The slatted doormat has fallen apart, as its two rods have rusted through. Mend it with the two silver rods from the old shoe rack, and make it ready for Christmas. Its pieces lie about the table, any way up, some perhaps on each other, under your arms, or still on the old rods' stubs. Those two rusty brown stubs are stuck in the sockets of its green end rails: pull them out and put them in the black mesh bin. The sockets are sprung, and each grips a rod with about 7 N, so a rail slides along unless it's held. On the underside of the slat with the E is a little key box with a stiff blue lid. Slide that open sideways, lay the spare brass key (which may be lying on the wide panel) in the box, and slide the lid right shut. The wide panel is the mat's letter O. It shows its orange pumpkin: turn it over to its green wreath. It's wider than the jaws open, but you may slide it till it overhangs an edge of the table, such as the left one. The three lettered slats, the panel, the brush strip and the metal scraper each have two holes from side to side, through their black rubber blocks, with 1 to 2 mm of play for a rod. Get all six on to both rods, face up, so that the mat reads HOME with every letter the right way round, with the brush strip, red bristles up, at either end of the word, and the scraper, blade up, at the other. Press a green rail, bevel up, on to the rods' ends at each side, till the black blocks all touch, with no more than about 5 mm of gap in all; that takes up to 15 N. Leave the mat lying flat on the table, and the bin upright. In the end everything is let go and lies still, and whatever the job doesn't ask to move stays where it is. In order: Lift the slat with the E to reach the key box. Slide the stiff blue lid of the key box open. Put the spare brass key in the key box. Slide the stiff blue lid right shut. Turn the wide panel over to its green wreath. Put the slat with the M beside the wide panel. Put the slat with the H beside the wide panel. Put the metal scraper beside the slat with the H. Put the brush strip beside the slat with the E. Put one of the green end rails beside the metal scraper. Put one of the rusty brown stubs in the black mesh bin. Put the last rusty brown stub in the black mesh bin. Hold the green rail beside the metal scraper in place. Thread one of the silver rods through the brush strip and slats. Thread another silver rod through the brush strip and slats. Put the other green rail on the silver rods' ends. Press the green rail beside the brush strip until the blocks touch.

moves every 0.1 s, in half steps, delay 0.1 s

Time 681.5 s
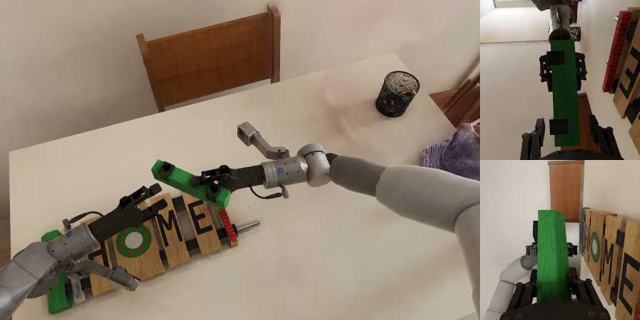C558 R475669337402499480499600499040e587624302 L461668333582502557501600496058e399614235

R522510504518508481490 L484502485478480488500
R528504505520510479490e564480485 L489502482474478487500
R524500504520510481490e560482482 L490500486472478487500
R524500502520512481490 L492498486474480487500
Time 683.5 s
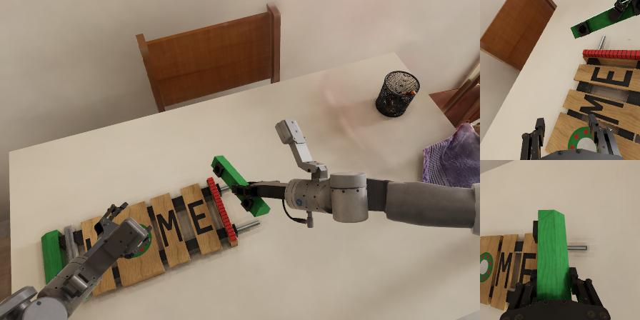C558 R501679343435563541575549543040e616608292 L449670322530551581571545446058e389600209

R522508502518510479490 L491494492475478490500
R520506499520510481490 L491494492475478490500
R521508497520508479490 L493492493476480488500
R521510497518510479490 L491494492476480488500
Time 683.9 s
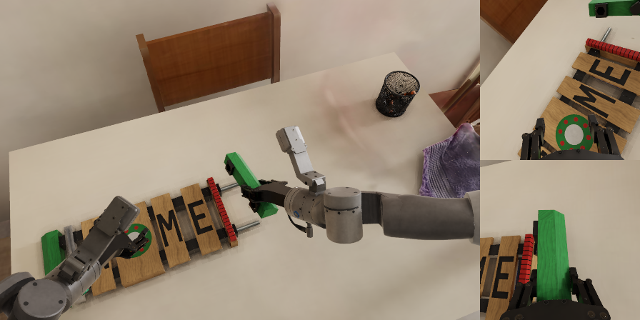C558 R506681345449565556585530543040e614609293 L447670319522564573583528451058e389599210

R518508499518510479490 L491494494478478488500
R521510497518508479490 L489494494476478488500
R521510497518508479490 L489496494475480490500
R515518496513508484490 L487494496477480490500
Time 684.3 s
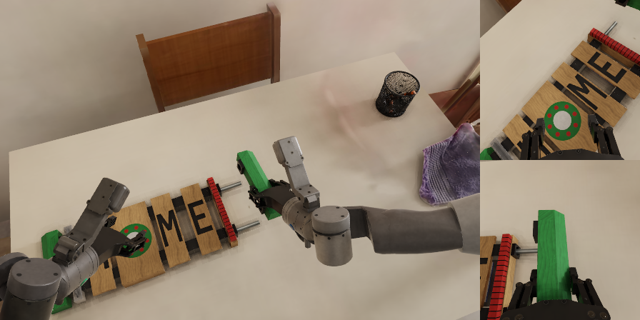C558 R512682346465563569592509539040e611612295 L445670317518576563592510462058e389598213

R507526497510504492490 L489496496479480490500
R508524499505502493490 L490496500487486494500
R508524499 L496496501494496499500
R502522500
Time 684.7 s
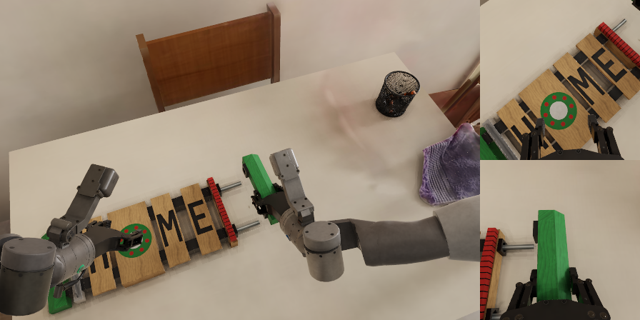C558 R514687345471561573593501536040e607615297 L444669316516582554596500472058e390597216

R502516500
R500514500
R500516502
R500518500
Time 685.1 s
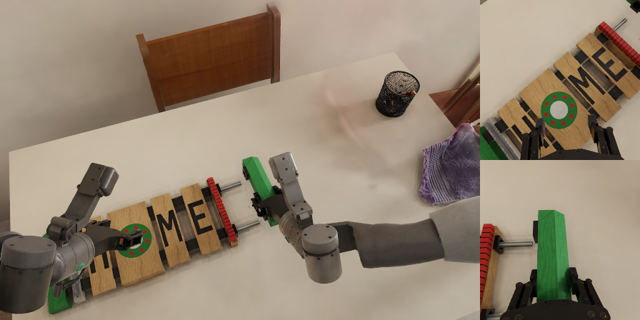C558 R514690345471562573593501536040e606616297 L444669316516583554596500472058e390597216

R502516500
R500514500
R500514500
R500512502
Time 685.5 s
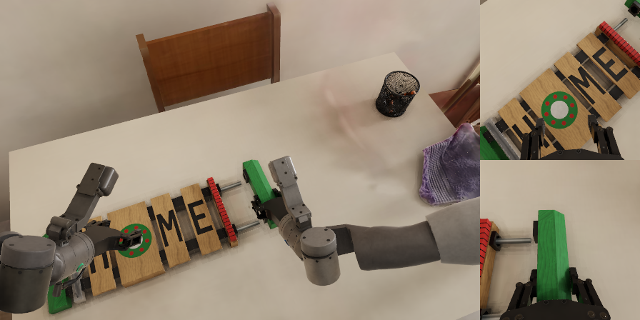C558 R514693345471562573593501536040e605617297 L443669316516583554596500472058e390597216

R502512502
R502510500
R500510500
R500510500
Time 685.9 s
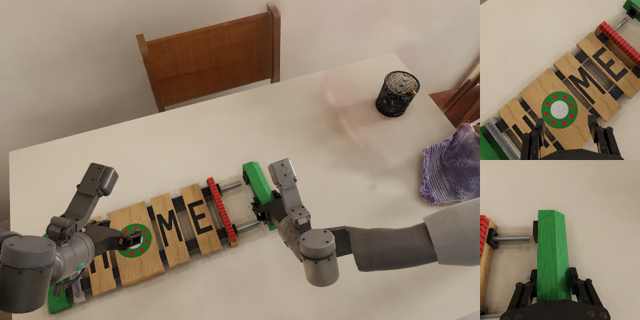C558 R514695345471562573593501536040e605618297 L443669316516583554596500472058e390597216

R500510500
R500508500
R500508502
R500508502
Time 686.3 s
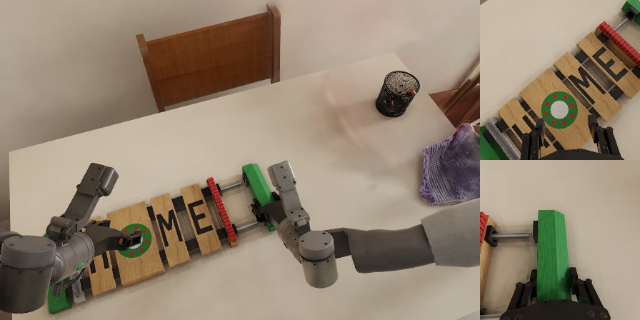C558 R514697345471562573593501536040e604619297 L443669316516583554596500472058e390597216

R502508500
R500508500
R500510500
R500508500
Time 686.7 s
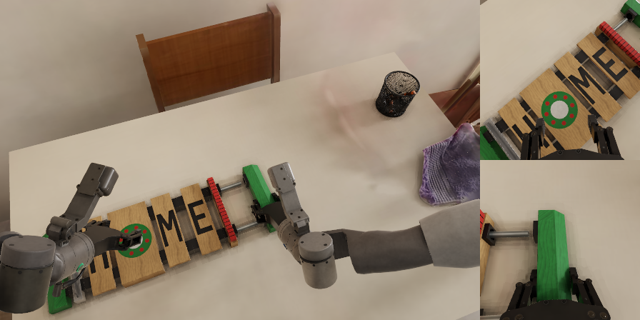C558 R514699345471562573593501536040e604620297 L443669316516583554596500472058e390597216

R502506502
hold
hold
hold
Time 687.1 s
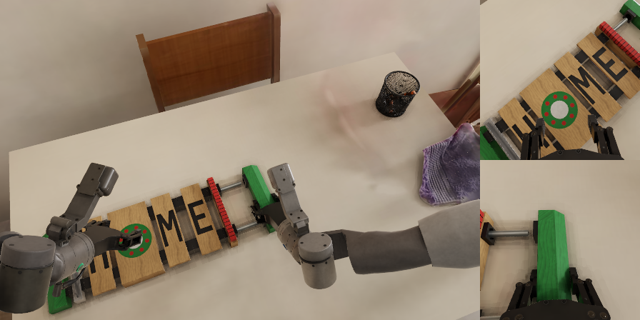C558 R514699345471561573593501536040e604620297 L443669316516583554596500472058e390597216

hold
R500502500500500500517
R500500498500500500517
R502500498500500500514
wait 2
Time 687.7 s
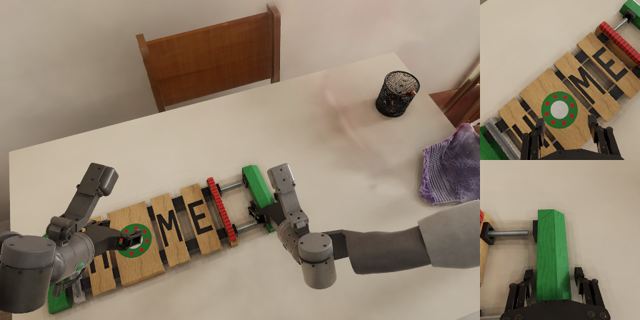C558 R514699345471561573593501536055e604620297 L443669316516583554596500472058e390597216

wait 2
R500488500 L492502499500504500500
R500476500 L485506495498508502500
R500468502 L477508494497508504500
R497472504 L483506495498506502500
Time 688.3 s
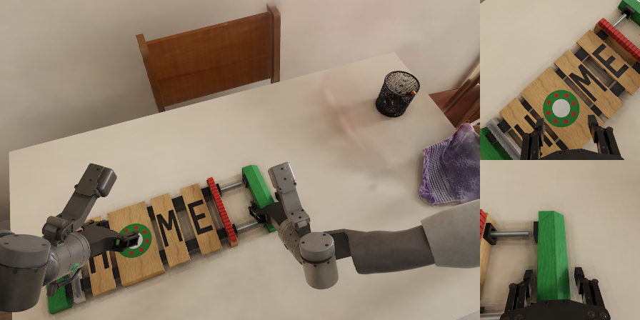C558 R514697345471562573593501537056e605619297 L442670315517583553595501468058e390596215

R499472504500498500500 L481506493498506502500
R501470504500494498500 L477508492497510504500
R499466506501492496500 L475510492497510504500
R499476504 L483506495
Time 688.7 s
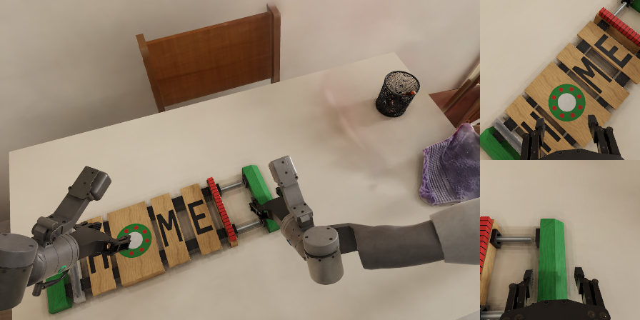C558 R514692345470562572592499539056e607616296 L438671314519584550592502461058e389596213

R499486506499488496500 L481508495496506501500
R501498504495478491500 L477510492495512503500
R507496507497480491500 L475508494497508504500
R509498508497480491500 L475508492498508502500
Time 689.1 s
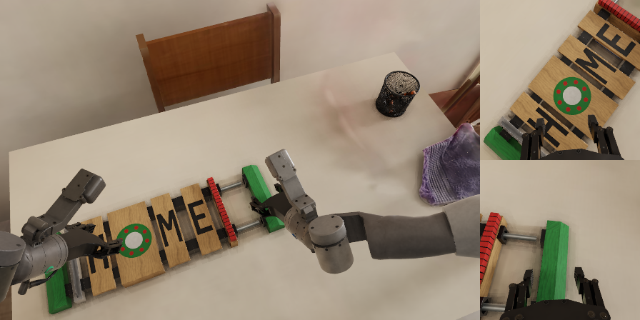C558 R514690345464565567587496550056e610612296 L434672313521586547589503455058e389595212

R507498507496476489500 L473510491495512503500
R508496512498482489500 L475510492495510503500
R508496514500482490500 L477508492497510504500
R507498509498476489500 L475510492497512504500
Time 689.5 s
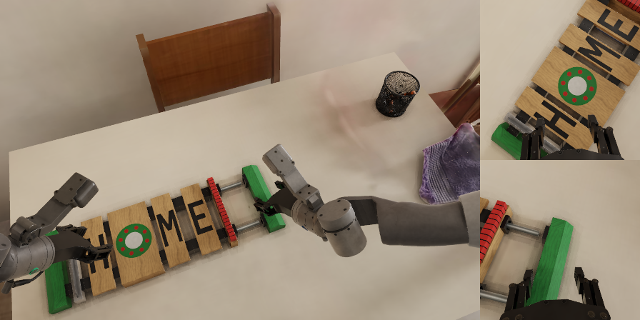C558 R515690345459570559577492563056e613607295 L430674312522587543585504448058e389595211

R508498512498480489500 L475508494498508502500
R508498512498480489500 L475508492498508502500
R507498509498476489500 L473510491495512503500
R510496512498482489500 L477508492495510503500
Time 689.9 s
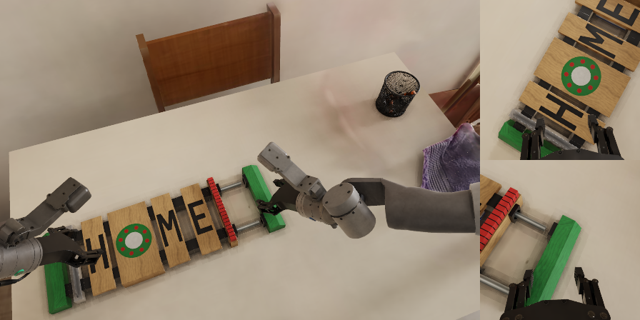C558 R515690345455575549563489576056e614604294 L425675310524589540581505441058e389594210

R508496512498482489500 L477508494497510504500
R507498509498476489500 L475510492497512504500
R508498512497480491500 L477508492497510504500
R508498512497482491500 L479508492497510504500
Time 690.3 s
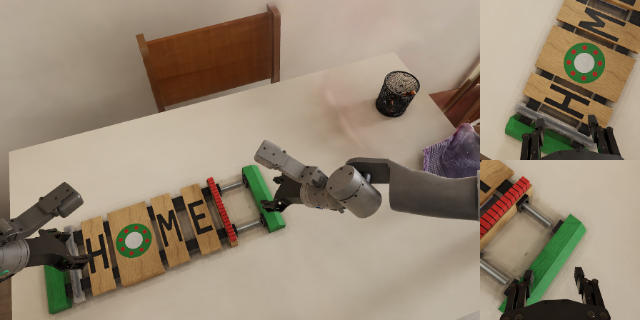C558 R516690346453579539549486586056e614600295 L420677309524590536576506435058e389593211

R508498510498478489500 L477510492495512503500
R505498509498480489500 L479510492495510503500
R504498511498480489500 L477508494497510504500
R505498509496476489500 L475510492495512503500
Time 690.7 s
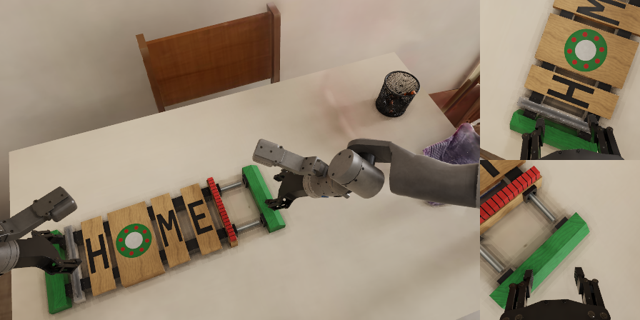C558 R518691346454584529534486593056e613598296 L415679307525591532570506429058e389592211

R506498511498480489500 L477508492496510501500
R506496511500480490500 L477508492498510502500
R505498507496476489500 L473510489497512504500
R504498511497480491500 L479510490495510503500
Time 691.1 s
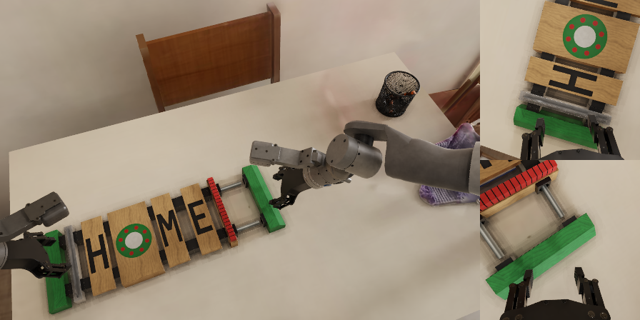C558 R519691347456588519516487598056e610595299 L410680306526593528564505423058e389592212

R504496513499480492500 L479510492495510503500
R505498509496476489500 L475510492497514504500
R502498511498480489500 L477508492497510504500
R504498511500480490500 L477510490495510503500
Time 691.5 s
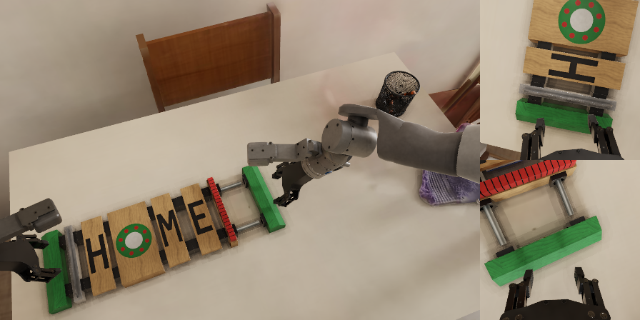C558 R520691347460591509498489599056e605592302 L406682305526594524557505418058e389591214

R505498507496476489500 L475510490495514503500
R505496509497480491500 L475510492497510504500
R504498511500480490500 L477508492497510504500
R507500507496476487500 L475510490495512505500
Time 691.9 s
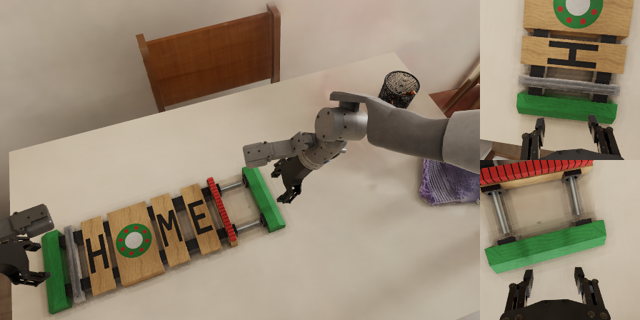C558 R521691348466594501481492598056e600590305 L401683303525595520550505414058e390591215

R503498509497480491500 L477510490495510503500
R500506510499486494500 L477510490495510503500
R501514506499488494500 L473512489495512505500
R501514504499490494500 L479510490495512503500
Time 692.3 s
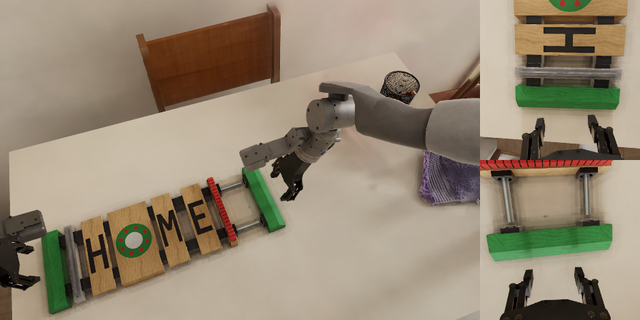C558 R522692349472596495467496594056e594589308 L396685302524596516543504410058e390591217

R500520502499496496500 L481516491496510501500
R498524502 L481522491495508503500
R498518500 L488518490497506504500
R498518500 L497520493
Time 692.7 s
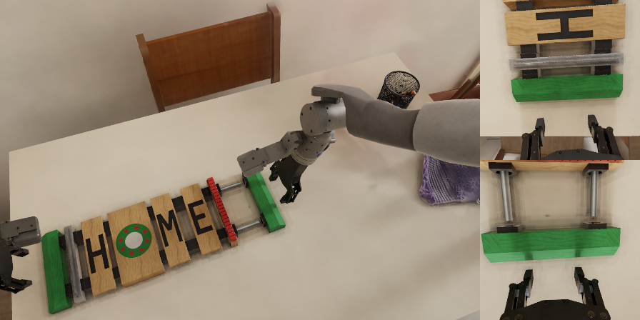C558 R522696349475597493464497593056e591591309 L393687301523597512537503407058e391591220

R496522501 L499528494e504498513
R490518496 L499534494e503498517
R483510495 L499530496
R477504494 L501530496
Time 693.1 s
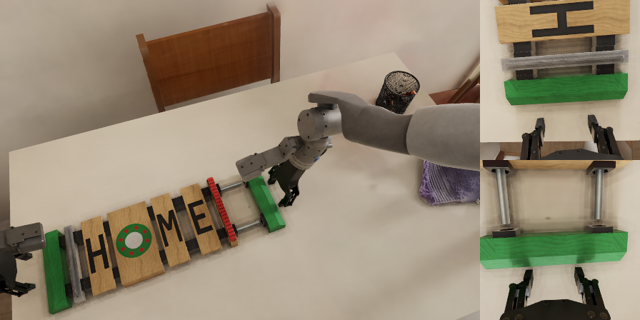C558 R521700348475597493464497593056e590592309 L392692301522597512536504407058e391591221

R475500494 L503532494
R473498493 L503532496
R473498491 L503530496
R473498489 L507522497
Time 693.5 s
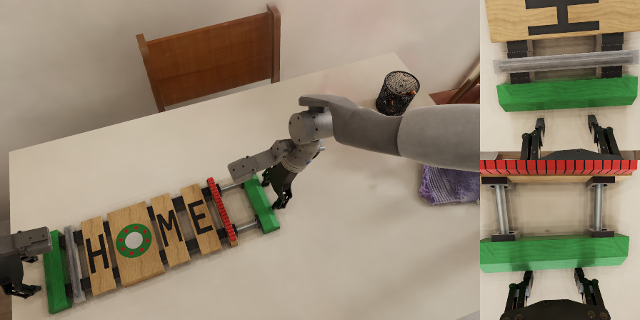C558 R517700347475597494465497594056e587593310 L393698301522597512536504407058e391593224

R473498489 L513512498
R473496491 L512504500
R473496491 L510502500
R475496492 L510502502
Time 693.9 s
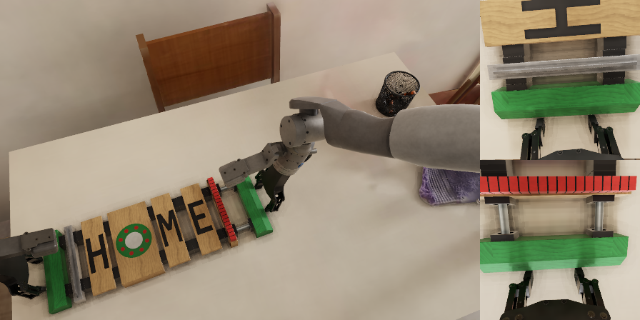C558 R512700345475597493465497594056e585593311 L394700301522597512536503407058e392594225

R475496490 L512500502
R481496493 L510500502
R481496493 L512500502
R475494490 L514500502
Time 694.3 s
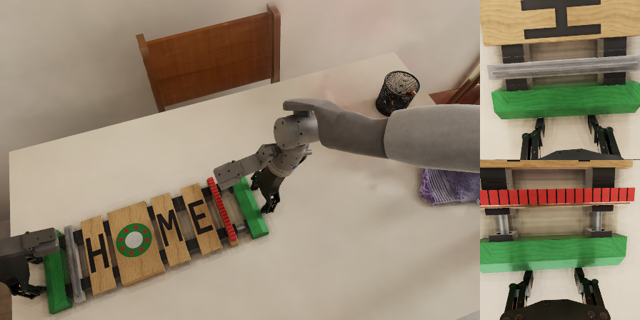C558 R510700345476597494465497594056e583593311 L394700301521597512537503407058e392594225

R473494489 L516498503
R471494489 L518498503
R472492487 L519498505
R472492487 L519498505
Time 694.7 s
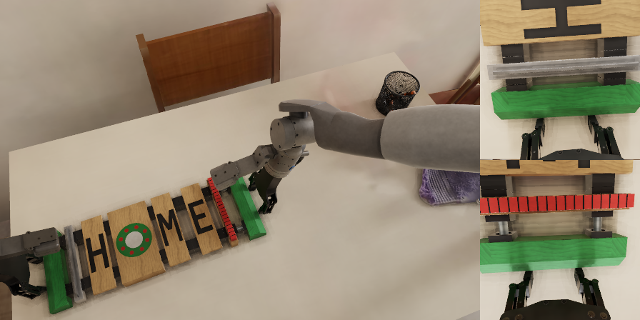C558 R509700344477597494465497594056e582593311 L394700301521597512537503407058e392594225

R473492489 L519498505
R472492487499496506500 L521498506
R475494490 L521498506
R473492489 L523498506
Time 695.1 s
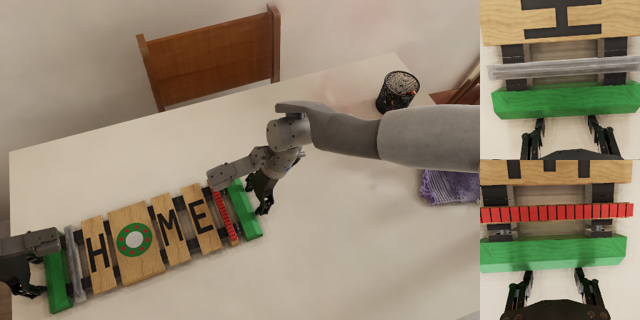C558 R507700344476597494465497594056e581594312 L394700301520597512537503407058e392594225

R473492489 L523496506
R474492487 L523496506
R476492488 L523496506501504496500
R472492487 L525496506501504496500
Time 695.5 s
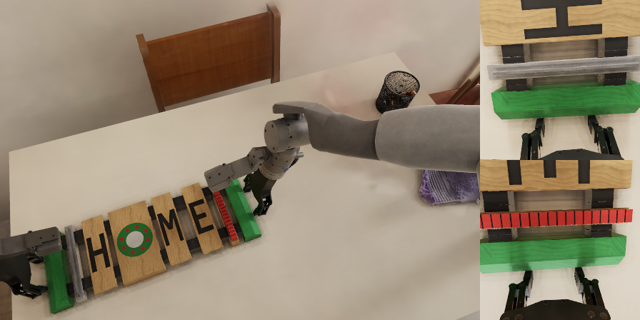C558 R506700343476597495465497594056e580594312 L395700301520597511538503407058e392594225

R468492486 L525496506501504496500
R466492484 L527496509501504494500
R464490484497498506500 L527496509501504494500
R464490484497498506500 L527496509501504494500
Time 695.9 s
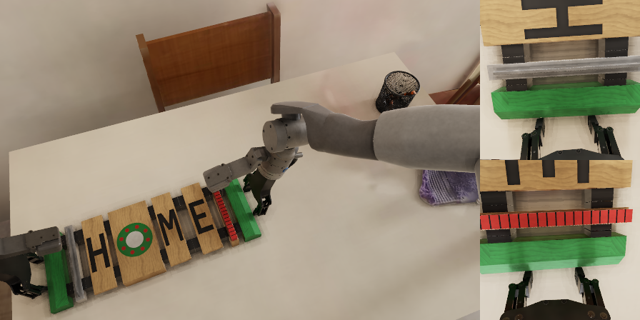C558 R506700344477597495465497594057e580594312 L395700301520597511538503407059e392594225

R467490482497496506500 L527496509501504494500
R467490482497496508500 L529496507501504494500
R467490482497496508500e498508500 L529496507501504494500
R467490482497496508500 L529496507501504494500
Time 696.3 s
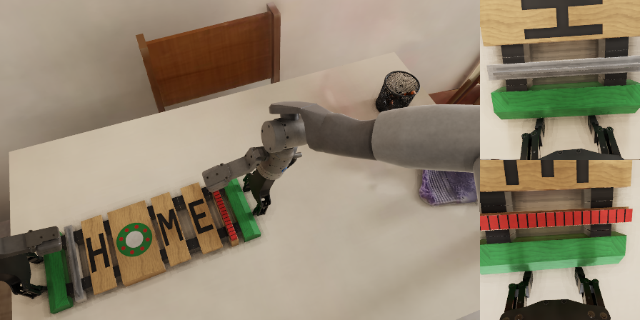C558 R506700344478597495466497594057e579594312 L394700301520597511538503407059e392594225

R467490482497496508500 L529496507503504494500
R469490482497496508500 L529496507503504494500
R469490482497496508500 L529496507501506494500
R467490482497496508500 L529496507501506494500
